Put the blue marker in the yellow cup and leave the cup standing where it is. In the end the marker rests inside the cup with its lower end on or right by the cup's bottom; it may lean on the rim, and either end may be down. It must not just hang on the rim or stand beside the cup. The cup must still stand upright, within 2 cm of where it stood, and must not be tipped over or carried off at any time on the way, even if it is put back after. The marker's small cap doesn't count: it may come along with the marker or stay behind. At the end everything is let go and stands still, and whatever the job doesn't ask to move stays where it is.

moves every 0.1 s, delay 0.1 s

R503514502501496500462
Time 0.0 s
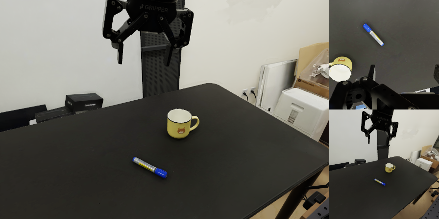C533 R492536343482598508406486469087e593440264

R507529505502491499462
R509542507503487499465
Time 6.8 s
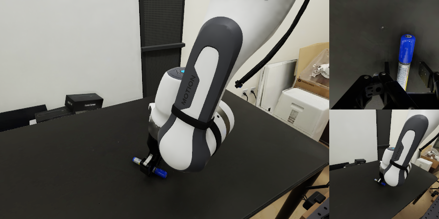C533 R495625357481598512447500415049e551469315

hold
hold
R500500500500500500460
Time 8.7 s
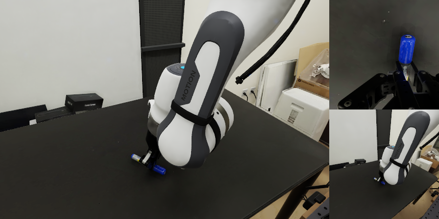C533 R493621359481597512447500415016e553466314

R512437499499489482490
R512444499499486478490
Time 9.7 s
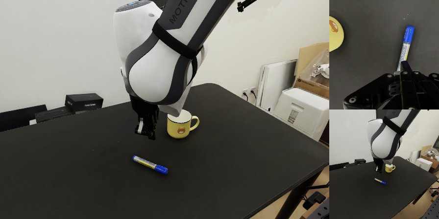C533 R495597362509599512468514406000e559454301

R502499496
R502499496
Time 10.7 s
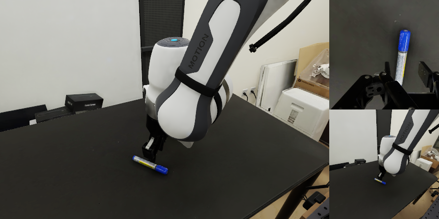C533 R497612359489599510455504411049e558460309

R499519497498502509500
R499517499499500505500
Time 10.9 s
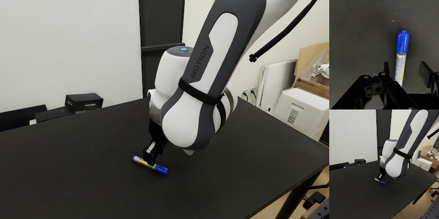C533 R497616359483598510453501412050e558462313

R498515499
R497513499
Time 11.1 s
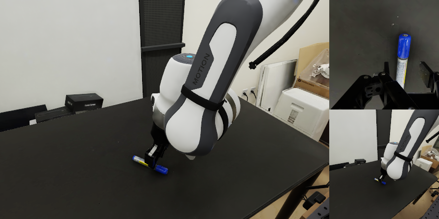C533 R497619359481598510452500412050e558464316

R496512500
R495511501
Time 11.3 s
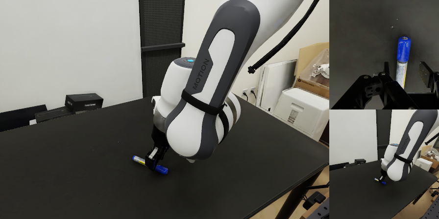C533 R497621358481598510452499412050e557466317

R495511502
R495511502
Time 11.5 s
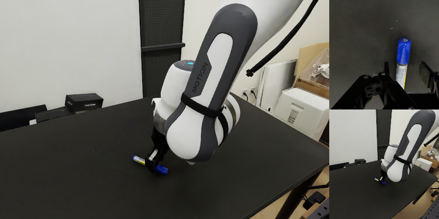C533 R497622358480598510452499412050e556467317

R495512503
R496509503
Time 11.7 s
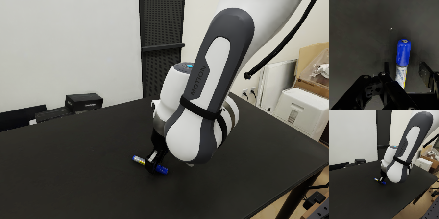C533 R497623358480598509452499412050e556468318

R497506503
R498503503
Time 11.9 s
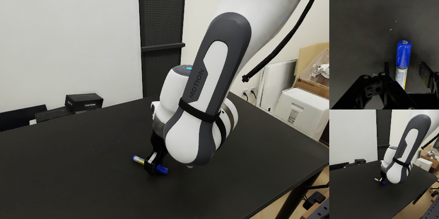C533 R497625358480598509452498412050e555469319

R498502503
R498501503
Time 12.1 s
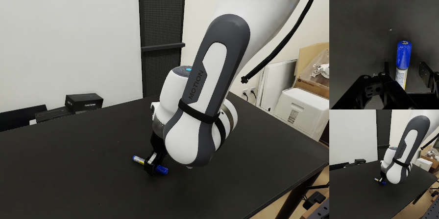C533 R497625358480598509452498412050e555469319

R498501503
R498501503
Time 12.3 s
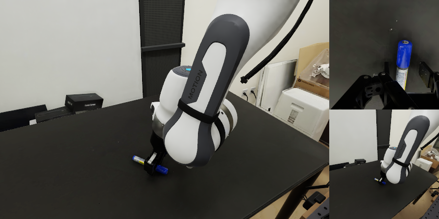C533 R496625358480598509452499412050e555469319

R499501502
hold
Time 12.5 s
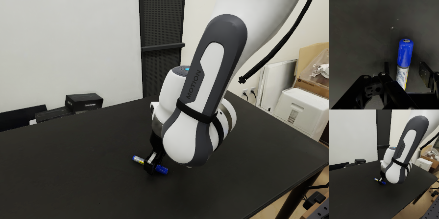C533 R496625359480598510453499412050e555469319

hold
hold
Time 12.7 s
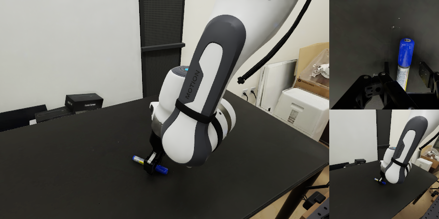C533 R496625359480598510453499412050e554469319

hold
hold
R499500501500500500482
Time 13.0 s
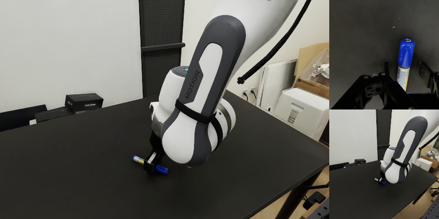C533 R496625359480598510453499412050e554470319

R497500503501500500482
R497501503501500500485
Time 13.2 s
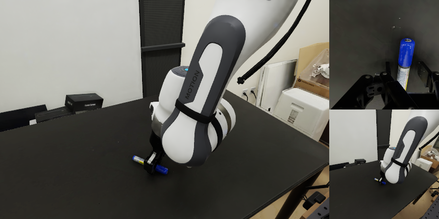C533 R496625359480597510453499412042e554470319

R498501502500500500495
hold
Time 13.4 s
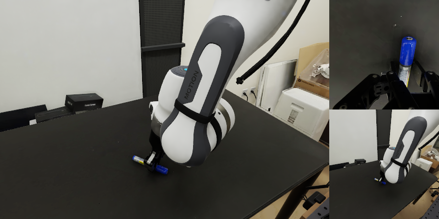C533 R496625360480597510453500412032e554470319

hold
hold
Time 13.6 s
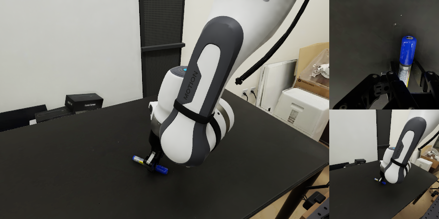C533 R495625360480597510453500412032e554470319

hold
R500500500500500500468
R500500500500500500468
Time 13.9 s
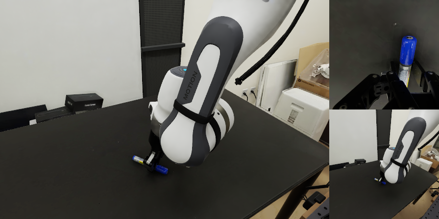C533 R495625360480597510453500412030e554470319

R500500499500500500471
R501500499500500500481
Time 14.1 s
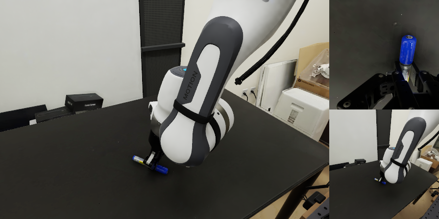C533 R495625360480597510453500412017e554470319

R501500499500500500484
R501500499500500500484
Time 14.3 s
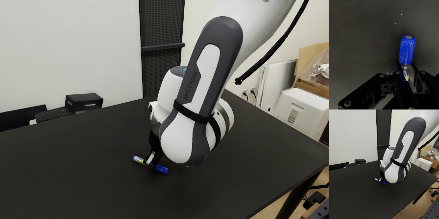C533 R495625360480597510453500412016e554470319

R501500499500500500484
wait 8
R501477500
R501454501500500499490
R502444502500495492490
R505439501500491485490
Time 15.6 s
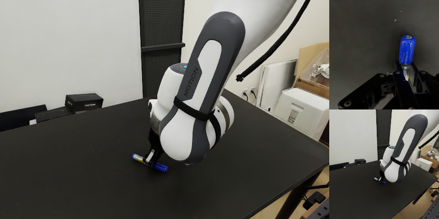C533 R495622360480597510454500411016e555468317

R506442501501487480490
R505446503502485477490
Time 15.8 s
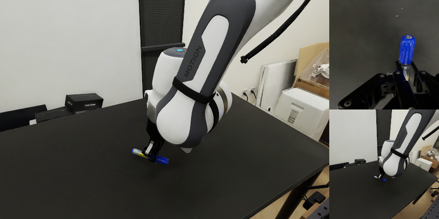C533 R495615361487599509458503409016e558462313

R504451506502484477490
R504455509502485476490
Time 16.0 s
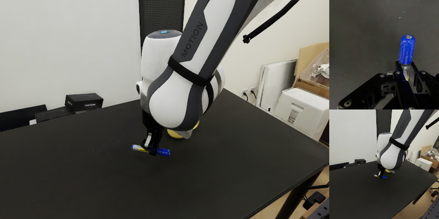C533 R496608360497600508466507406016e559458307

R506457513503485476490
R506458517503484476490
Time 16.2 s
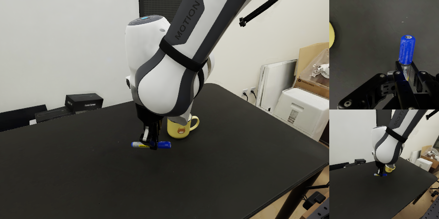C533 R497602361508599509475511404016e559456304

R506459520503484477490
R506459521502484477490
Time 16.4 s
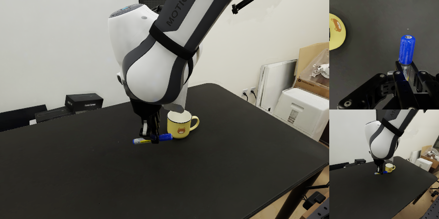C533 R498597362519598511484514402016e558456302

R507461524502484476490
R507463527503484476490
